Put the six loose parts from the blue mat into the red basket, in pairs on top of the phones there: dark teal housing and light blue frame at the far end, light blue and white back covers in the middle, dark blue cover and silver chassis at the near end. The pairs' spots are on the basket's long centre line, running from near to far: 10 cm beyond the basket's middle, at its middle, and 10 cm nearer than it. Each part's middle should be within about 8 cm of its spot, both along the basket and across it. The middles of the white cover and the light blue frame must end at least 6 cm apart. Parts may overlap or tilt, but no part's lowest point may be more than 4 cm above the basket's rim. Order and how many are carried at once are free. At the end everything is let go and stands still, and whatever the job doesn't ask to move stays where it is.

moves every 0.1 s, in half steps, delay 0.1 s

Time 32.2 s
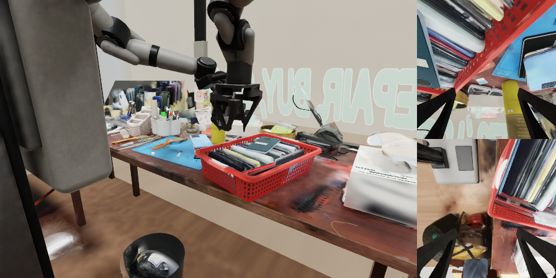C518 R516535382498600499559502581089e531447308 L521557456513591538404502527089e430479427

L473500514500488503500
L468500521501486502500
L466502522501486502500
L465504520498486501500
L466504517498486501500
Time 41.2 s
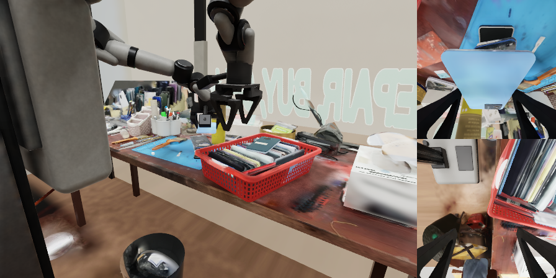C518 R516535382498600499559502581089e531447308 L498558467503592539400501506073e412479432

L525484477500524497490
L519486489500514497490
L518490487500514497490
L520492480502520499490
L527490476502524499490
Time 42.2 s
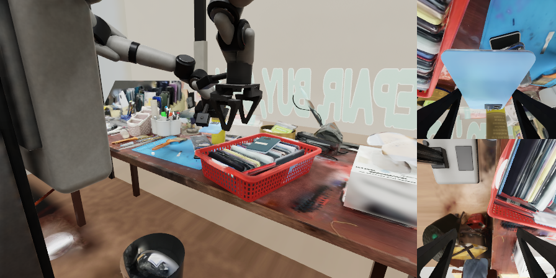C518 R516535382498600499559502581089e531447308 L504556458513592537406500533073e414476433

L529494472502522499490
L522494482502516499490
L522496482500516497490
L522496482500518497490
L524498475500522500490
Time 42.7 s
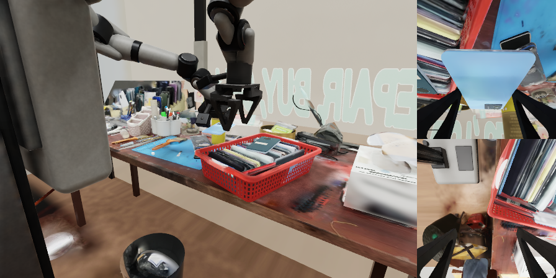C518 R516535382498600499559502581089e531447308 L509555453519592535411501546073e416475432

L527496473500524500490
L520496483500516497490
L520496483500516497490e508506497
L522498479502518499490
L527496473499520498490
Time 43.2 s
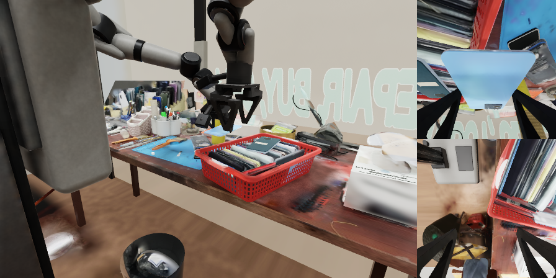C518 R516535382498600499559502581089e531447308 L513555448524591533420499560073e418475432

L531496471498522497490
L520496483499516498490
L518496484500514500490
L522496479502518499490
L527496473500522497490
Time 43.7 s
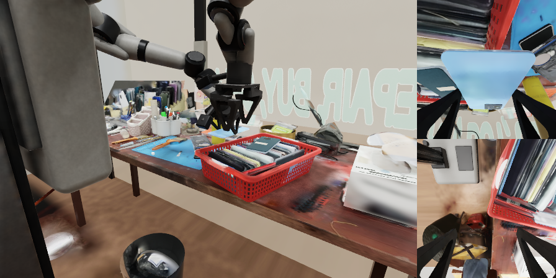C518 R516535382498600499559502581089e531447308 L518555443528591529428500570073e422475431

L525498470499524498490
L516496481500516500490
L517496483500514500490
L519498479500518500490
L522500472500522500490
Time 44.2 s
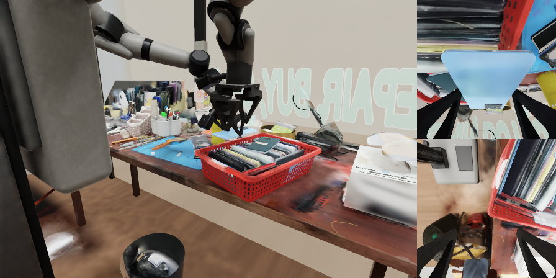C518 R516535382498600499559502581089e531447308 L522555438532591525439500579073e425475430

L523498471499524498490
L518498480499516498490
L517498483500514500490
L516502478500518500490
L522502472500522500490
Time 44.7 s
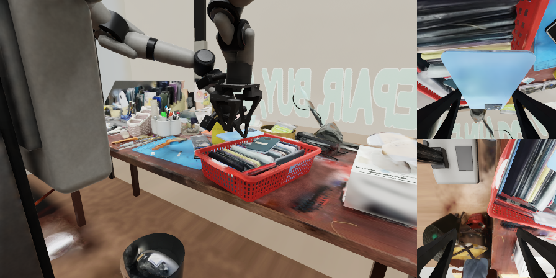C518 R516535382498600499559502581089e531447308 L525556434535591521449500586073e429475429

L520502473500520500490
L516500478500516500490
L513504481498514501490
L511508485498514501490
L511508485500514500490
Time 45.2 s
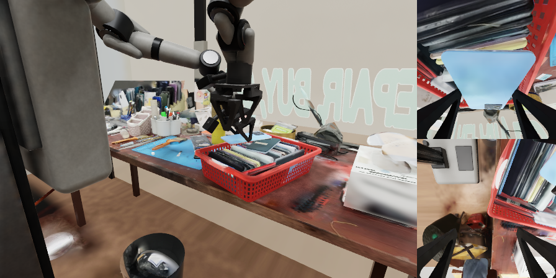C518 R516535382498600499559502581089e531447308 L529557429538591516460500592073e433475427

L512508482500514500490
L510508483498512501490
L508508484498512501490
L507506485498510501490
L505506486498510501490
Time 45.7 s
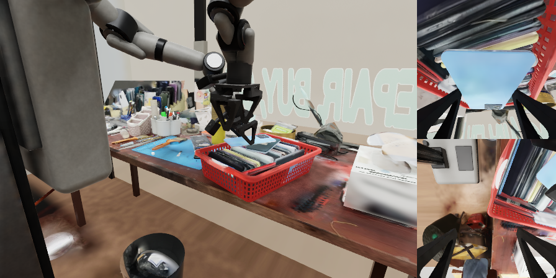C518 R516535382498600499559502581089e531447308 L531558427539591513469500595073e436475425

L505504489498506501490
L501506492
L501508494
L499510496
L500512493
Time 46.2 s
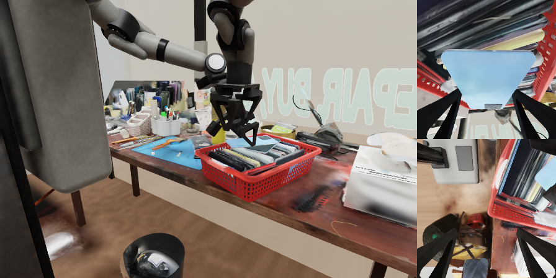C518 R516535382498600499559502581089e531447308 L532560426539591513471499596073e438475424

L501512492
L503510490
L504510492
L504510492
L503510493
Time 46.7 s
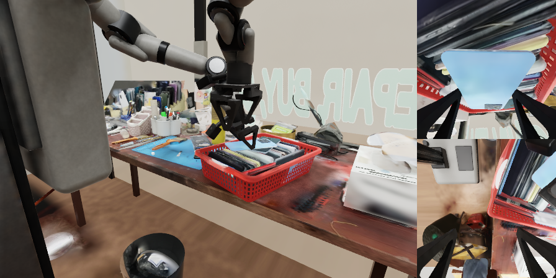C518 R516535382498600499559502581089e531447308 L532562426538591513471499596073e438476423

L503510493
L504506495499502498514
L504502495499502498513
L503500493499502498510
L503500493
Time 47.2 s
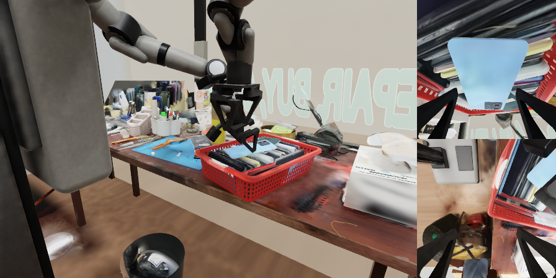C518 R516535382498600499559502581089e531447308 L532563426539591513471499596084e439477423

L501500494
L502500496
hold
hold
hold
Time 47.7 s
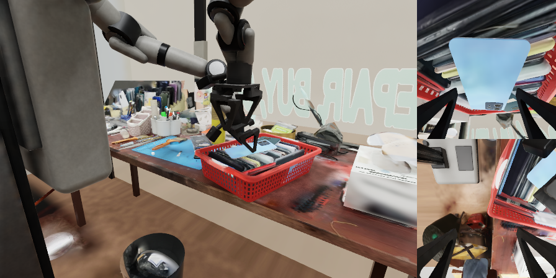C518 R516535382498600499559502581089e531447308 L532563425539591512472500596084e438477423

hold
L497480502498496501500
L493458507500492500500
L487462517501486502506
L480476541504482502506
L474488543502480503500
L477486536501480502500
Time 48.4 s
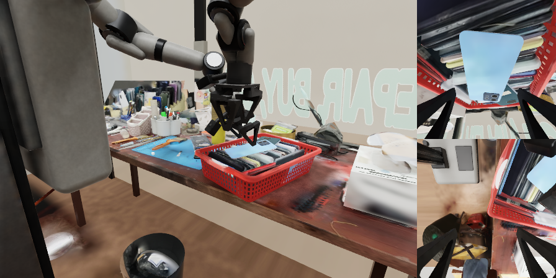C518 R516535382498600499559502581089e531447308 L529558427537592514463501593089e435475425

L488486528502484499500
L487490529502484499500
L482492533503480500500
L477492536503478500500
L478494535502480499500
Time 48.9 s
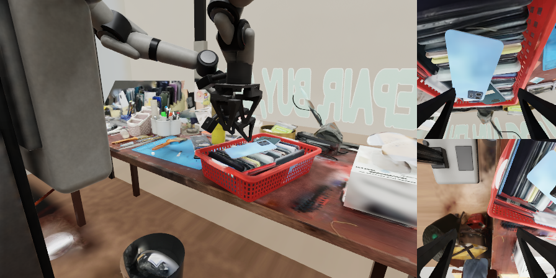C518 R516535382498600499559502581089e531447308 L526556431536592519452501588089e430475428

L483494532500484500500
L481498531501482502500
L479496530501480502500
L478496531500480500500
L477498536500480500500
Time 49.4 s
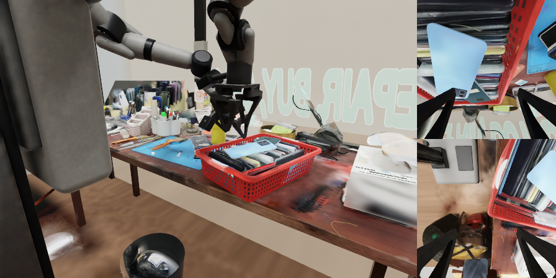C518 R516535382498600499559502581089e531447308 L522556438533591524439501579089e426475430

L481498531501482502500
L481498528501482502500
L480496527500482500500
L476496532500480500500
L474498536501480502500
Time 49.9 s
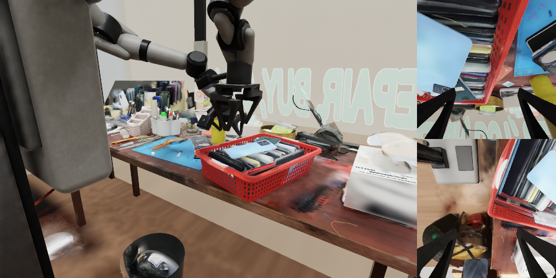C518 R516535382498600499559502581089e531447308 L518556443530591528430501571089e422476431

L481498528501484502500
L481496526501484502500
L480496527501480502500e481512504
L476496532500478500500e480512502
L475500533500480500500
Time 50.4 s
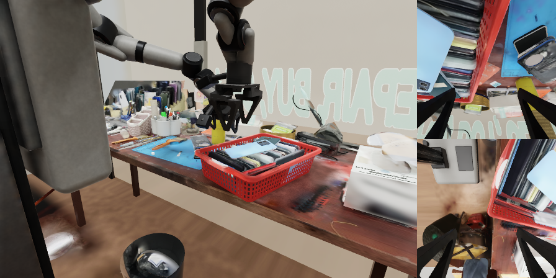C518 R516535382498600499559502581089e531447308 L514555448525591532420501560089e418477432

L475502528501484502500
L480498527501482502500
L480496527500482500500
L476496532501480502500
L473498534500478503500
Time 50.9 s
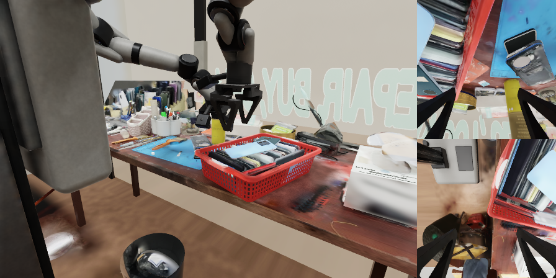C518 R516535382498600499559502581089e531447308 L510556454521591535413501549089e415478432

L479496525498482501500
L480496524500484500500
L477498526501482502500
L475498530500480503500
L473498531500480503500
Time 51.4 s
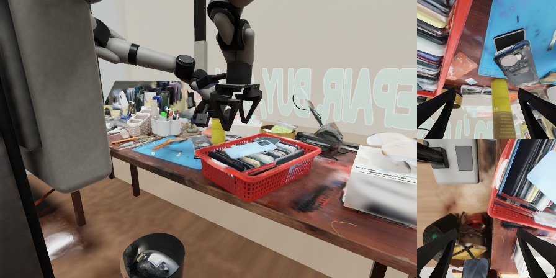C518 R516535382498600499559502581089e531447308 L505556460515592537406501535089e413478432

L478498528501482502500
L477502526501482502500
L477502526498482501500
L475502530498480501500
L473502531501478502500
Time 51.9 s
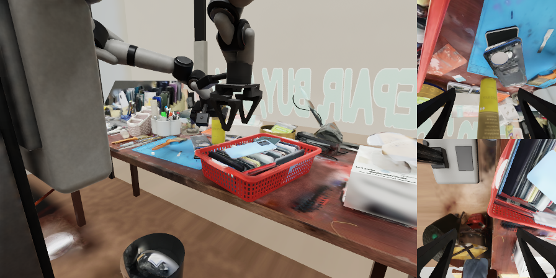C518 R516535382498600499559502581089e531447308 L501556465511591539402502522089e411479432

L474504526500482503500
L474508526500482503500
L475508530500480503500
L471512531500480503500
L473512527500480503500
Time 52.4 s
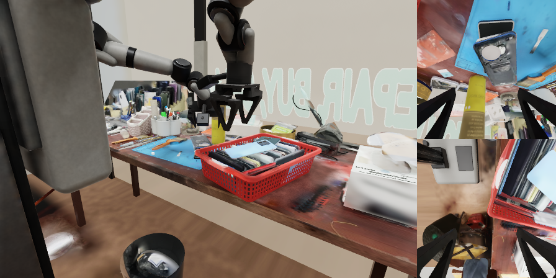C518 R516535382498600499559502581089e531447308 L497558470505591540400502508089e410481432

L478510521500482503500
L481514518498482501500
L484520516498482501500
L488522514498482501500
L490520510500484503500
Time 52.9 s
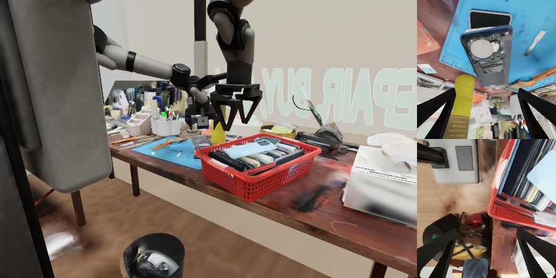C518 R516535382498600499559502581089e531447308 L493563474499592540400502494089e411483431

L491516511500484503500
L491512511498486501500
L491512509498490501500
L494512505501494502500
L495512504501494502500
